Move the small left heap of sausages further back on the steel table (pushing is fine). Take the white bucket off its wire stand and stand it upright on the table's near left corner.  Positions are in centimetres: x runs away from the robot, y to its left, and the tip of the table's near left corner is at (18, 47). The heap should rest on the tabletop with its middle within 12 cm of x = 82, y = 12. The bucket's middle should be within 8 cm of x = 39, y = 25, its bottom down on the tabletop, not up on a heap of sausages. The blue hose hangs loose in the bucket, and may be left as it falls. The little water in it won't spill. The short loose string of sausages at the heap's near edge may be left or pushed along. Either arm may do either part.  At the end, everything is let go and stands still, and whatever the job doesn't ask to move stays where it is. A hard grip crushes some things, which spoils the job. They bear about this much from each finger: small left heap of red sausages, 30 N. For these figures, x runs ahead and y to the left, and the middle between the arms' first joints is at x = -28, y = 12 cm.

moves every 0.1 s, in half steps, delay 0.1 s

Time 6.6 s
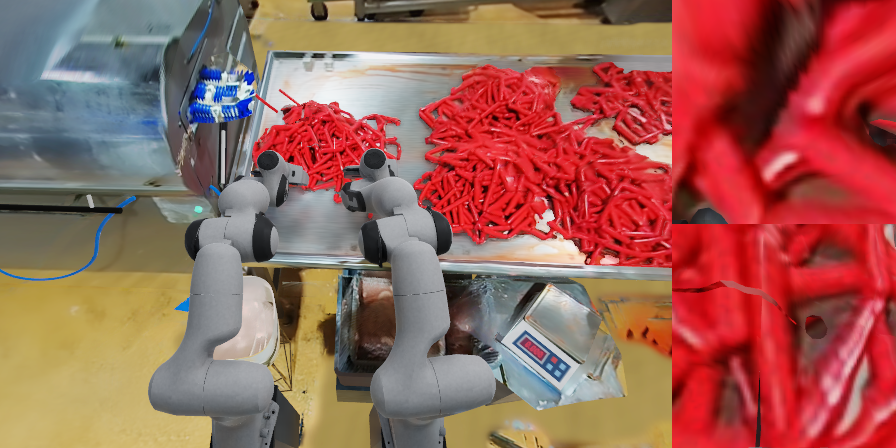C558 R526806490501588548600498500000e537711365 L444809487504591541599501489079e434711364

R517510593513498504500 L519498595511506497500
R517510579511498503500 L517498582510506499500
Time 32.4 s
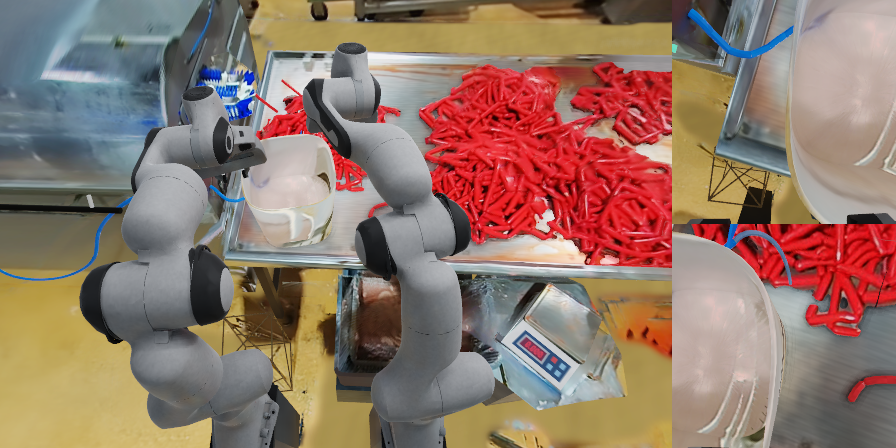C558 R497721457489599497596512525043e533666342 L425721420506600497596495528045e429644304

R499504504
R499504504 L500504503
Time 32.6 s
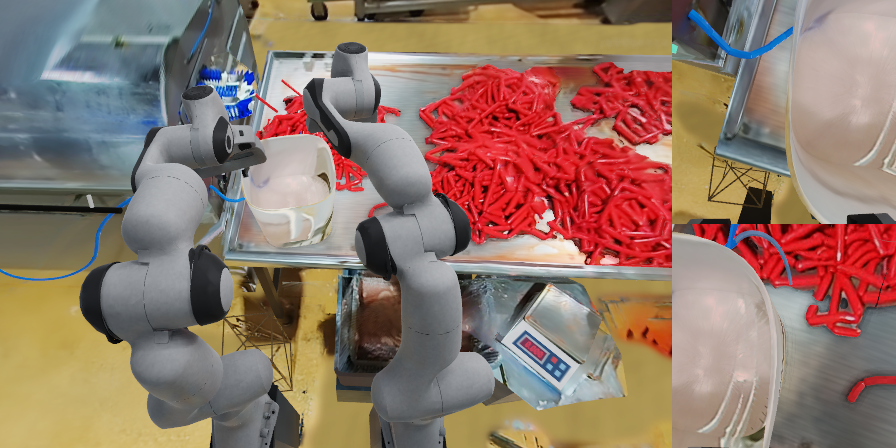C558 R497721457489599497596512525043e533666342 L425721420506600497596495528045e429644304

R499504504 L500504503
R499504504 L500504503
R500504503
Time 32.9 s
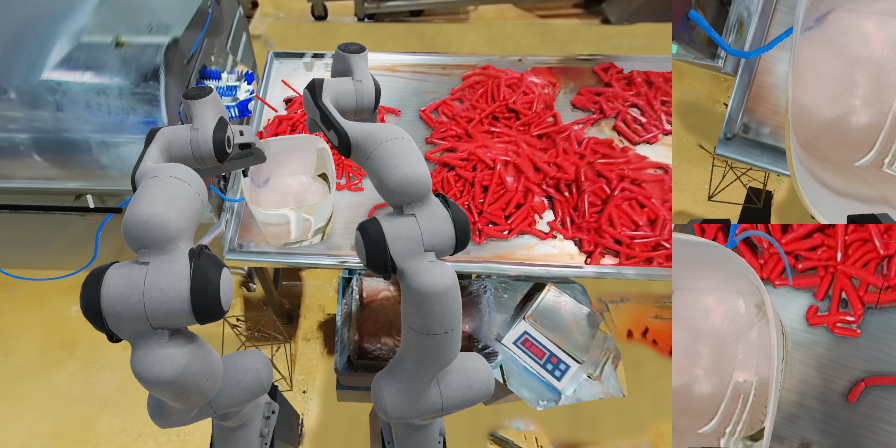C558 R497721457489599497596512525043e533666342 L425721420506600496596495528045e429644305

R499502501
hold
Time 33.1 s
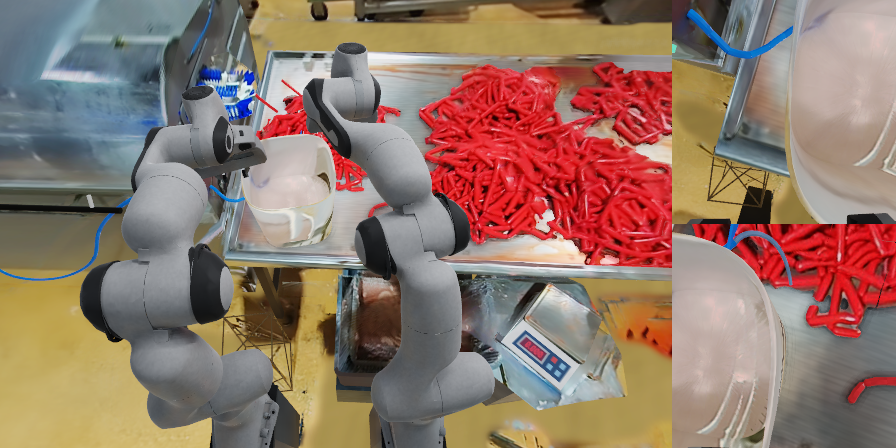C558 R497721457489599497596512525043e533666342 L425722421506600496596495528045e429644305

hold
hold
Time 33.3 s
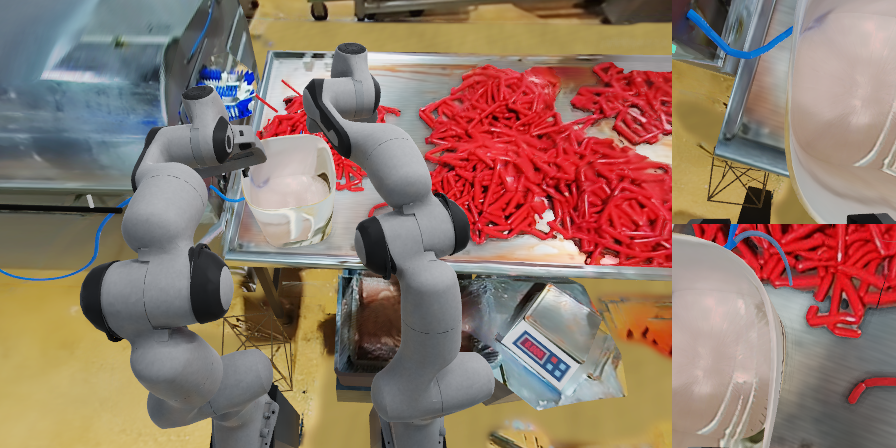C558 R497721457489599497596512525043e533667342 L425721421506600496596495528045e429644305

hold
hold
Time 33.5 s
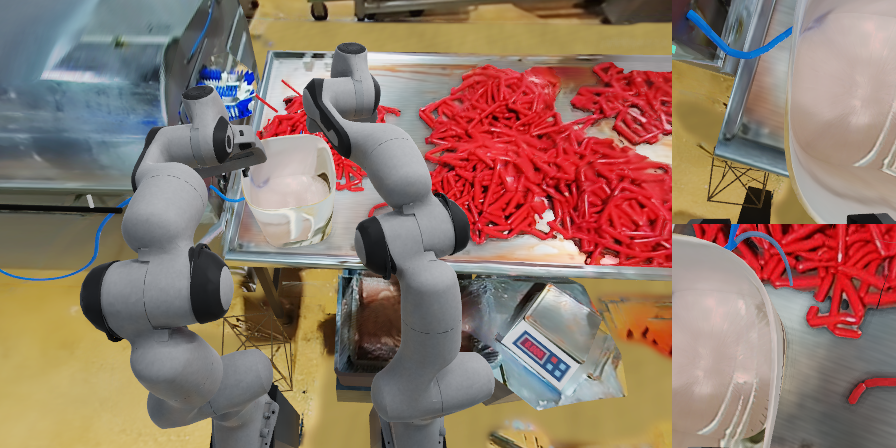C558 R497721457489599497596512525043e533667342 L425721421506600496596495528045e429644305

hold
hold
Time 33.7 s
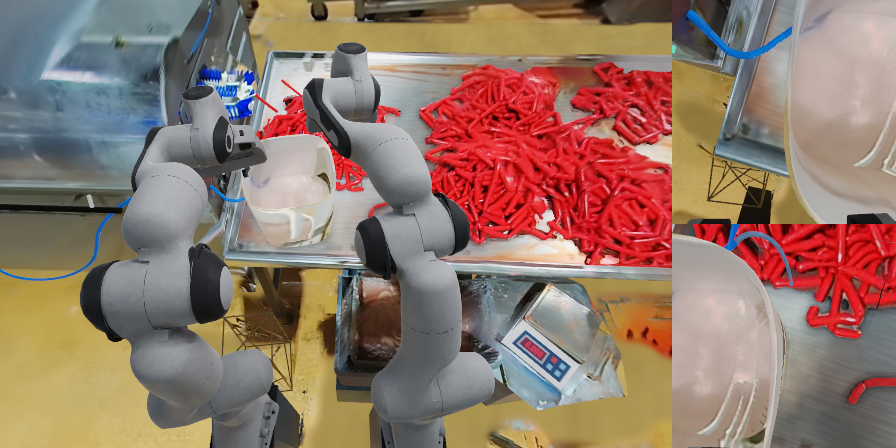C558 R497721457489599497596512525043e533667342 L425721421506600496596495528045e429644305

done
